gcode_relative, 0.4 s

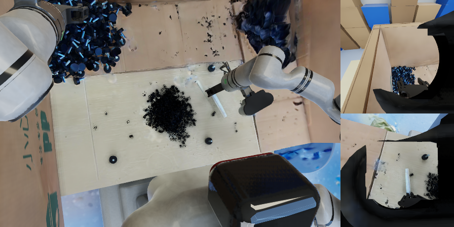R 285 -195 30, -1 0 -100, -30 95 0, 8. L 427 223 372, 56 -9 -82, -14 -99 1, 62. Camera 178 178 857, 6 -25 -97, -16 -96 24

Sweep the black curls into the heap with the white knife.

T1 G91 G1 X-2.8 Y-5.7 Z-0.3 A0.0 B0.1 C0.1 S0.0
